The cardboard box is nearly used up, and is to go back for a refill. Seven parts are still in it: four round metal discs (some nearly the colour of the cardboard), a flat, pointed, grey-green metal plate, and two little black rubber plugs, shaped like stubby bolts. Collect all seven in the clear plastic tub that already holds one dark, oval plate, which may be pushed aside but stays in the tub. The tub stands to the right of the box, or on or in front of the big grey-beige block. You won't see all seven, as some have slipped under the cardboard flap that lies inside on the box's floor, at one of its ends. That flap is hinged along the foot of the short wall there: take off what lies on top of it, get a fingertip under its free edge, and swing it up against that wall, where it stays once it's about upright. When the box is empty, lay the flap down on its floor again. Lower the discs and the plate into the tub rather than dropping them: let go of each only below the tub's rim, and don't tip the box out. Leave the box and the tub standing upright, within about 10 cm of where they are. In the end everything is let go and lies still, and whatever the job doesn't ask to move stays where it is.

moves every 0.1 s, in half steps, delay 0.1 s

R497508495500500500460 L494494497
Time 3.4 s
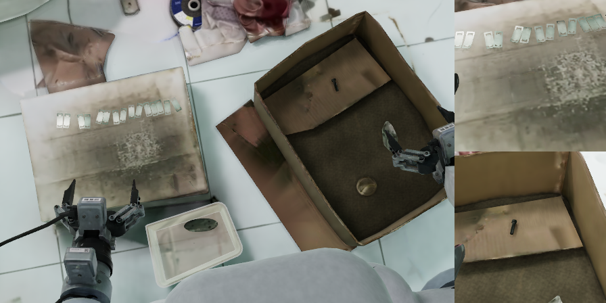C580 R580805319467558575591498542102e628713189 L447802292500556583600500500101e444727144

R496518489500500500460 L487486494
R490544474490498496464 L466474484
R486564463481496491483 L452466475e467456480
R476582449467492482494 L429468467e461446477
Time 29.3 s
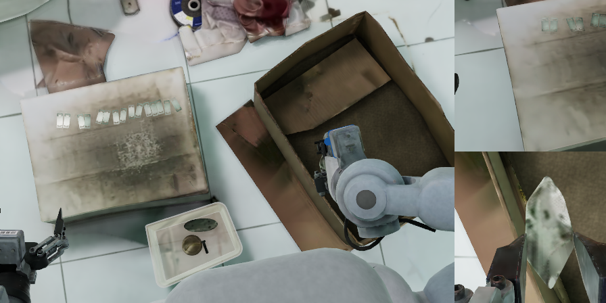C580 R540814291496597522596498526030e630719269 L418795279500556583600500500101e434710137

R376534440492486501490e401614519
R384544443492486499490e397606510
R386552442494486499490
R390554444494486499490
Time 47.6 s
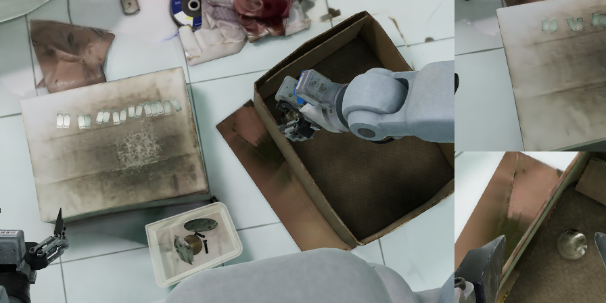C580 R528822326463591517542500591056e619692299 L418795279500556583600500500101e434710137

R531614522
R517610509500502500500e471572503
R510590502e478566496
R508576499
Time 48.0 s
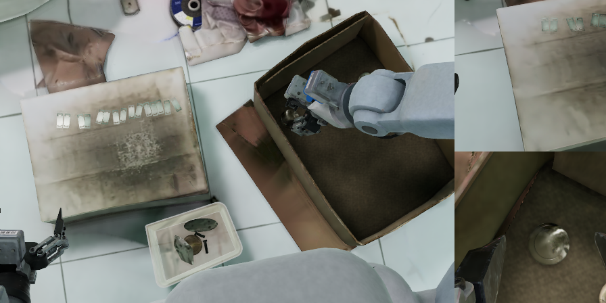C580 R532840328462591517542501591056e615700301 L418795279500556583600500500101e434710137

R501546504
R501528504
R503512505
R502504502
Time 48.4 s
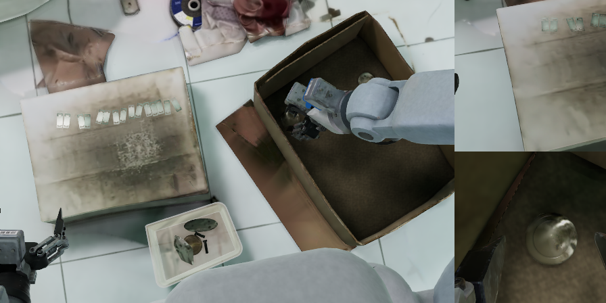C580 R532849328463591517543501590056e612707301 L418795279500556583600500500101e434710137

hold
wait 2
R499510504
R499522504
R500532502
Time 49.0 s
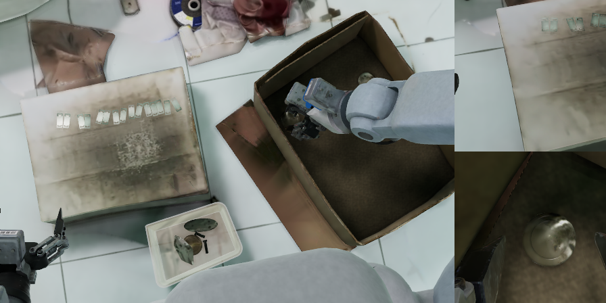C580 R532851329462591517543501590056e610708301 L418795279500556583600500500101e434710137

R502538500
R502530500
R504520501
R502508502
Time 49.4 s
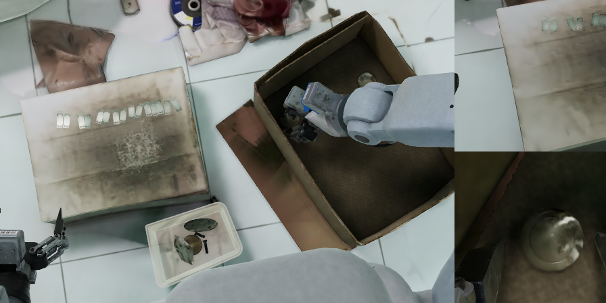C580 R532857328463591517543501590056e608712301 L418795279500556583600500500101e434710137

hold
hold
hold
R500500500500500500472
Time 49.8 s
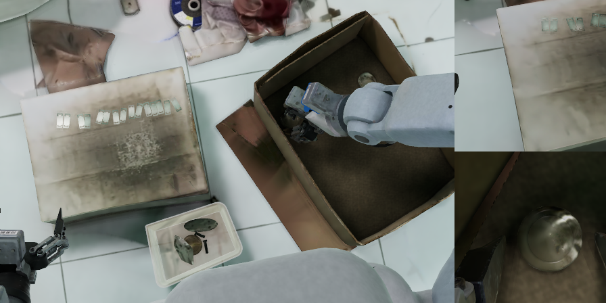C580 R532857329463591517543500590056e608712301 L418795279500556583600500500101e434710137

R500500500500500500472
R500500500500500500479
R500500500500500500489
R500500500500500500489
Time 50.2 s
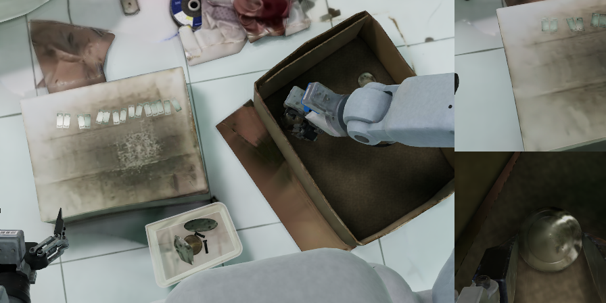C580 R532857329463591517543501590040e608711301 L418795279500556583600500500101e434710137

R500500500500500500489
R500488500
R500476500
R500442502
R502416502
R498386502500500498490
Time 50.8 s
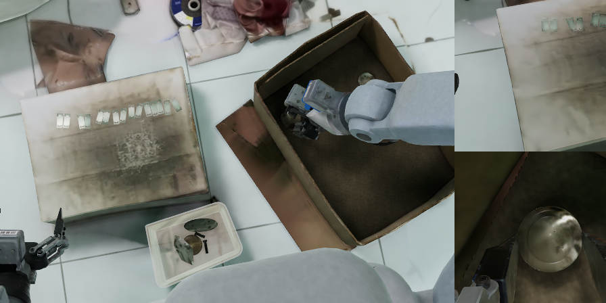C580 R533848329463591517543500590040e613706300 L418795279500556583600500500101e434710137

R496368499
R485358493498500498490e561436466
R480360486e555446463
R459382465498500500490
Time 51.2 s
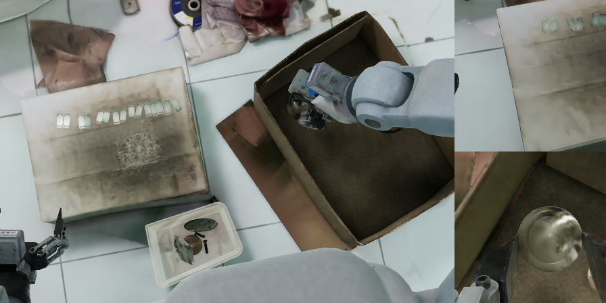C580 R533823327467593516543500590040e621694297 L418795279500556583600500500101e434710137

R450404449498500498490
R433442419498500498490
R423470405498500498490
R415504384494498497490e432532555
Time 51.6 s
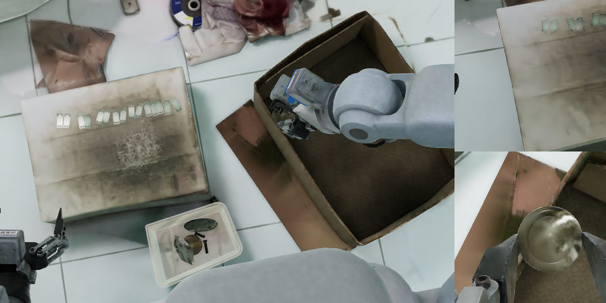C580 R523811318469594517546499589040e622692296 L418795279500556583600500500101e434710137

R415522382495498495490e410544563
R423544385495498493490
R426558390495498495490
R431572395495500495490
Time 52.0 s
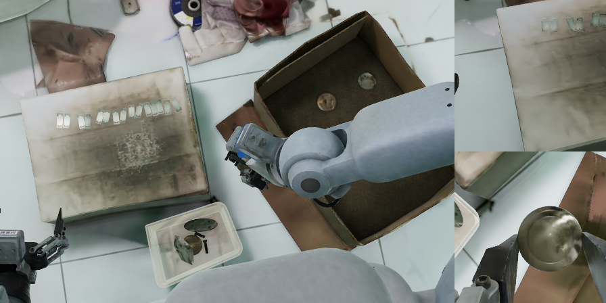C580 R507816296473595514546500589040e605703306 L418795279500556583600500500101e434710137

R434578403495500493490e386588513
R437586408495500495490e389588499
R441590417499500496490
R459594430
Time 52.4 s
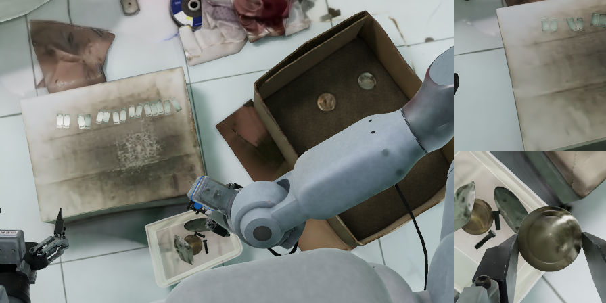C580 R491833276476596512546500589040e582722307 L418795279500556583600500500101e434710137

R466592441499500496490
R483582467
R491570480e484548463
R501550494e501534470
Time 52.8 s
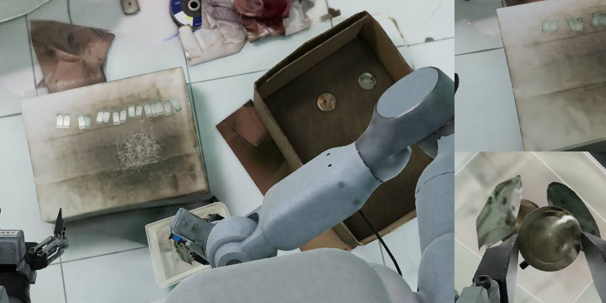C580 R485849267477597512546500589040e572734301 L418795279500556583600500500101e434710137

R505534497
R502514502
R500504502
hold
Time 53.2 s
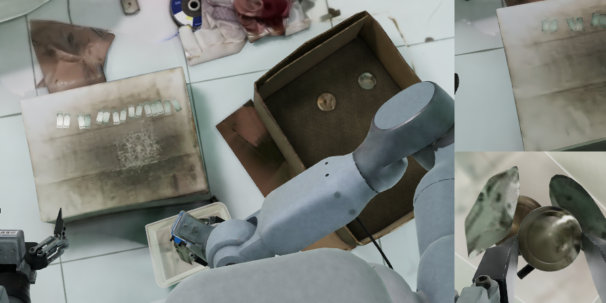C580 R486853267478597512546500589040e572737298 L418795279500556583600500500101e434710137

hold
hold
hold
R502500500500500500518
R502500500500500500518
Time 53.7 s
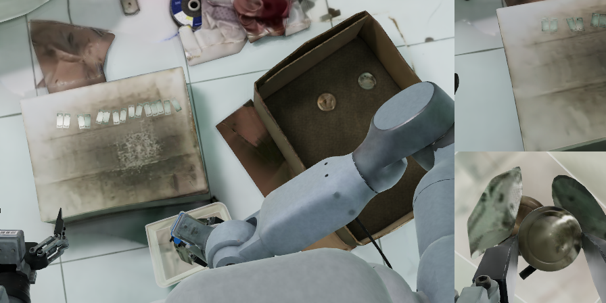C580 R486853267477597512546500589042e572737298 L418795279500556583600500500101e434710137

R502488502500500500514
R504476503500500500505
R515448517
R529428531
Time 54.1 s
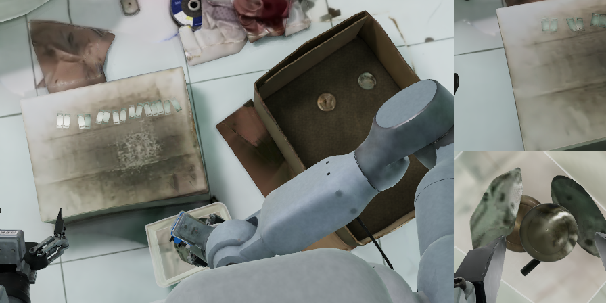C580 R486850267478597511546500589056e574735299 L418795279500556583600500500101e434710137

R550418562e577434534
R566416576e593414535
R578420589502500502500
R578424591
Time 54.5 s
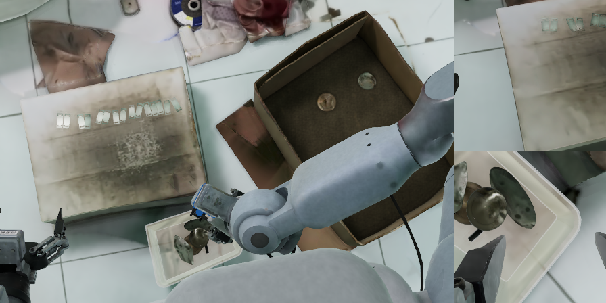C580 R497835279477597511546500589056e588722304 L418795279500556583600500500101e434710137

R585430592502498502500
R585430594e589380499
R589436595502498502500e581382490
R588442599
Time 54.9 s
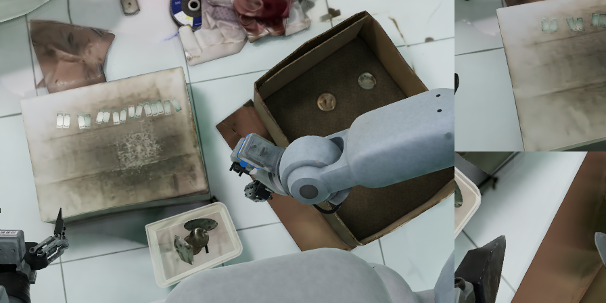C580 R515820299474596511544502590056e609700304 L418795279500556583600500500101e434710137

R592464599504500499500
R587482596504500501500
R586524590e525458484
R588556590e504478499
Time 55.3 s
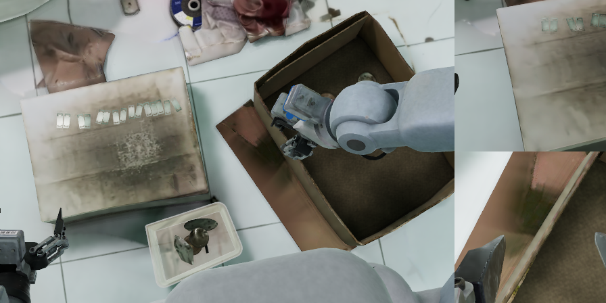C580 R529816315473596511543501590056e619687300 L418795279500556583600500500101e434710137

R583586581502500498500
R578600577
R569604559
R562598551
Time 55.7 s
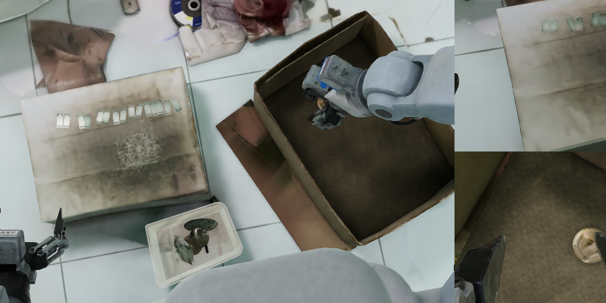C580 R543832330472595513543501590056e618689301 L418795279500556583600500500101e434710137

R546582538
R538570529e484548501
R520546514e490538496
R509532506
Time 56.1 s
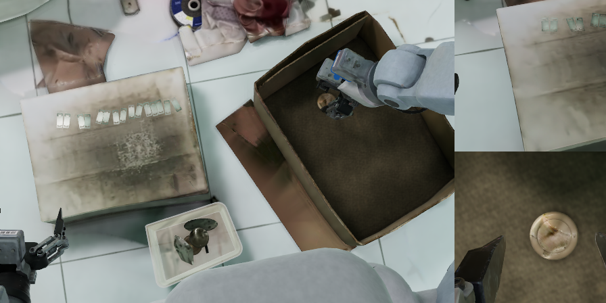C580 R551847337473596513543500590056e613697303 L418795279500556583600500500101e434710137

R500514502
R500504500
hold
hold
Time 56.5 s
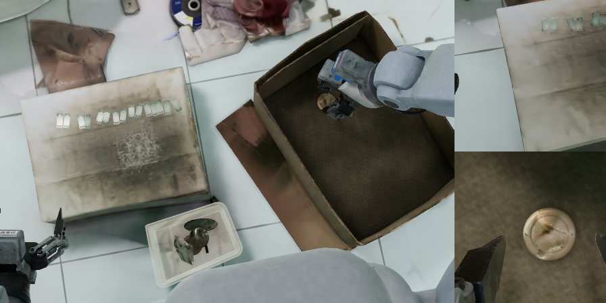C580 R552849338473596513543500590056e612700303 L418795279500556583600500500101e434710137

R500512500
R500522502
R500534500
R500538500
R502530498
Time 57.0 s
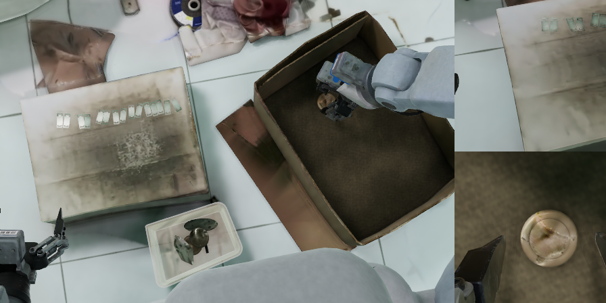C580 R551854338473595513543500590056e610703303 L418795279500556583600500500101e434710137

R502520498
R500508500
hold
hold
